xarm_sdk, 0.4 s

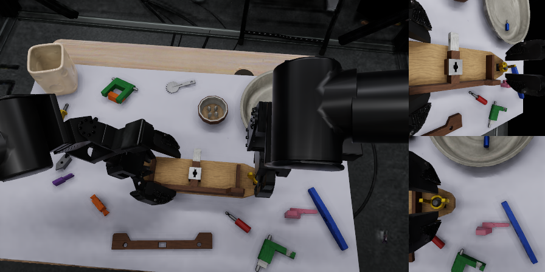R 367 -80 103, -1 -1 -100, -100 -1 1, 30. L 368 93 64, -2 -70 -71, -100 1 1, 76. Camera 155 21 759, 41 3 -91, 7 -100 0
right.set_servo_cartesian([366.9, -79.7, 102.6, 179.4, -0.5, -89.5])
right.set_gripper_position(313)
left.set_servo_cartesian([368.1, 92.6, 63.9, 179.4, -44.5, -90.4])
left.set_gripper_position(782)

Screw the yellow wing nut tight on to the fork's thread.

right.set_servo_cartesian([365.9, -79.0, 105.6, 179.5, -0.3, -92.3])
right.set_gripper_position(245)
left.set_servo_cartesian([368.1, 92.4, 64.2, 179.4, -44.5, -90.4])
left.set_gripper_position(360)
